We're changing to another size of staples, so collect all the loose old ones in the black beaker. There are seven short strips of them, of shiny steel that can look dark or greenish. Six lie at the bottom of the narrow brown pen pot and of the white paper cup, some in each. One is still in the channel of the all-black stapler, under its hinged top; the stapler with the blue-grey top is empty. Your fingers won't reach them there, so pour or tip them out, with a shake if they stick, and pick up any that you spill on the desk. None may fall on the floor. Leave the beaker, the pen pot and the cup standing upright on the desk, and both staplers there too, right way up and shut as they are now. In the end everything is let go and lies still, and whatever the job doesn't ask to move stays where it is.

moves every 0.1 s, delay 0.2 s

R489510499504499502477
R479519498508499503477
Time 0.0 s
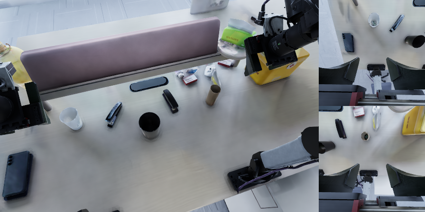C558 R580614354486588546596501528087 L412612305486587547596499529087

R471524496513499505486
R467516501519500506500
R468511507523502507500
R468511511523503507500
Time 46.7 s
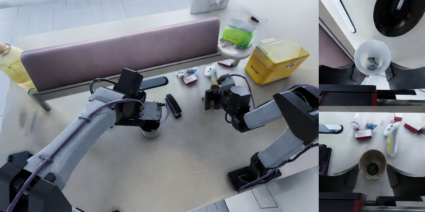C558 R561679374472535589595500530086 L468653338510590543496543410066

L503501500498502477500
L506502500497502474500
L507502499498502478500
L505501498500502485500
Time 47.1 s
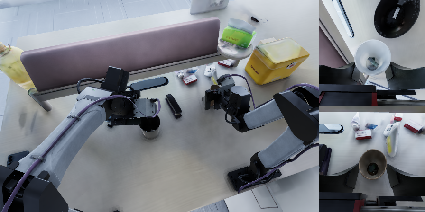C558 R561679374472535589595500530086 L467655338527588538505539408066

L509500497501503490500
L508499498501502493500
L506497499502502494500
L505498499502501495500
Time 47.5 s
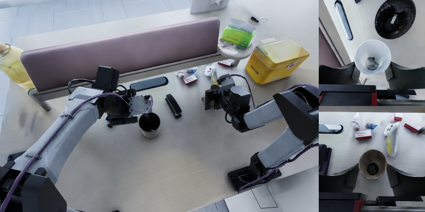C558 R561679374472535589595500530086 L467655338535586537508536407066

L504498499502501496500
L502497500502500497500
L500497501
hold
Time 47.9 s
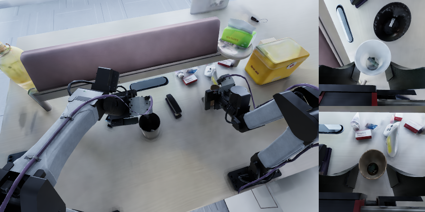C558 R561679374472535589595500530086 L469655337539584537508537407066

L498501500
L498501500
hold
hold
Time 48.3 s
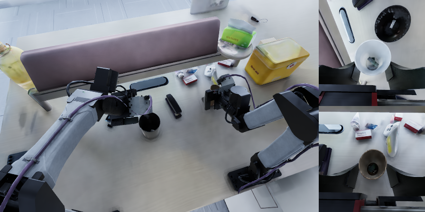C558 R561679374472535589595500530086 L469655337540584538508538408066

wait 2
L501500502498505507500
L502498504497510513500
L504497507497515518500
L504499508496518523500
L504504503494519526500
L502506501493518528500
L501506500494518529500
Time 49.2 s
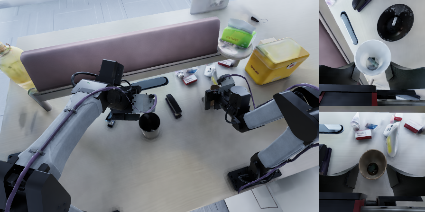C558 R561679374472535589595500530086 L471651341533588533490538408066

L500505499495517529500
L499505499495517530500
L499504499496517530500
L499504499497516531500
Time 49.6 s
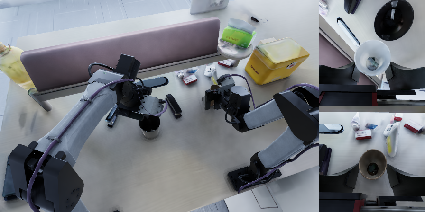C558 R561679374472535589595500530086 L474651343519594528467533412066

L499504498497516532500
L500502499498515533500
L500501500499514533500
L499500499501514534500
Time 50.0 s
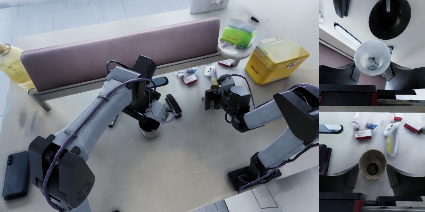C558 R561679374472535589595500530086 L477651343501596528448524418066

L498499499502513534500
L499497499503513534500
L499497499504512535500
L499496499505511535500
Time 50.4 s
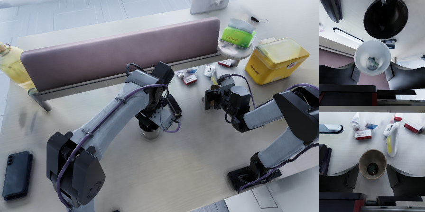C558 R561679374472535589595500530086 L480651343483593533433514427066

L500495497506511536500
L499496495507510536500
L499498493508510537500
L500499493510509537500
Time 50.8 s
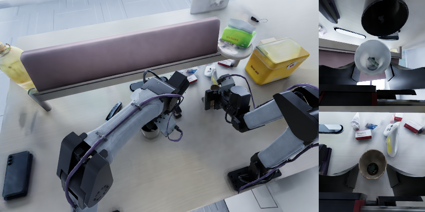C558 R561679374472535589595500530086 L483648342466584543424504435066

L502496495512508536500
L504494496515508534500
L505492495517507533500
L505492493519506531500
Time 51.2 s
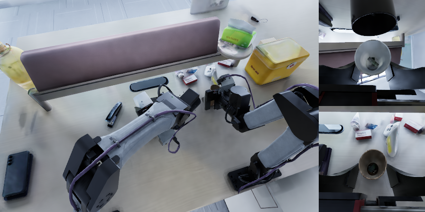C558 R561679374472535589595500530086 L484648339451569554420489441066

L507490493520505529500
L506491493520505526500
L506491492520504525500
L506491491520504523500
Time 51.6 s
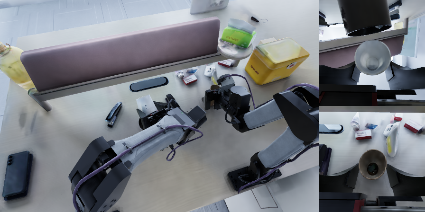C558 R561679374472535589595500530086 L485648336442549565420482443066

L507491492519504521500
L507492491518504519500
L507492492517504518500
L507492494513503516500
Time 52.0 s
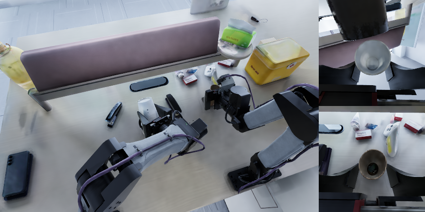C558 R561679374472535589595500530086 L485647334439532572421482441066

L506493495508503515500
L505480496504504515500
L507466497503504514500
L507480498502504514500
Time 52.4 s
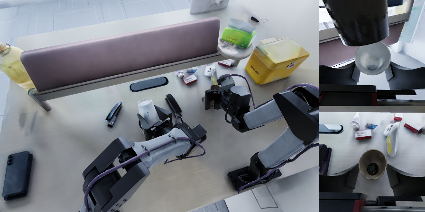C558 R561679374472535589595500530086 L485647333437524574422486439066

L508495498502504513500
L508486498503504512500
L508472498503504512500
L508486498502504512500
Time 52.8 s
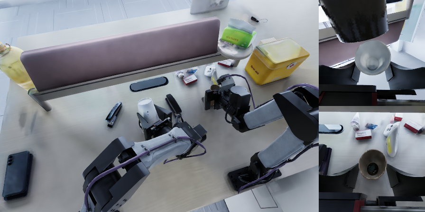C558 R561679374472535589595500530086 L485645333437523574423485438066

L509500499502505512500
L508489498502505512500
L508475498502505512500
L509477499502504512500
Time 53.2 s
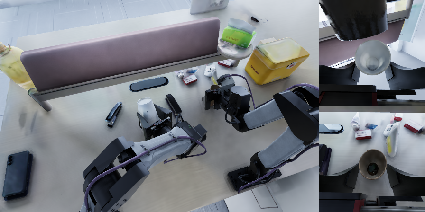C558 R561679374472535589595500530086 L485645333437523574423484438066

L509482499502504512500
L509486499503505511500
L508492499503505511500
L508495499503505511500
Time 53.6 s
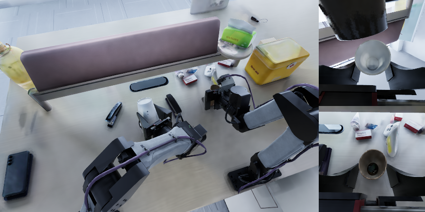C558 R561679374472535589595500530086 L485644333436523574423484438066

L508496498502504511500
L508496498502504511500
L508496498502504512500
L508496498502504512500
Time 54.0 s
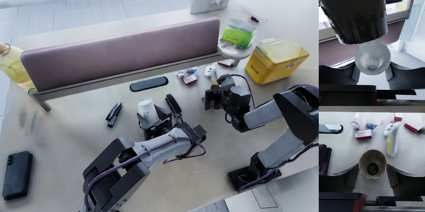C558 R561679374472535589595500530086 L485646333437523574423484439066

L508496498502504512500
L508496498502504512500
L508496499502504512500
L508496499501504513500
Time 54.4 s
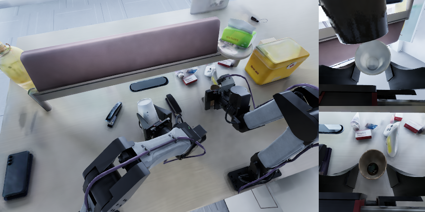C558 R561679374472535589595500530086 L485646333437523574423485438066

L507497499501504512500
L505496499501503510500
L502494499501502507500
L500496500500501505500
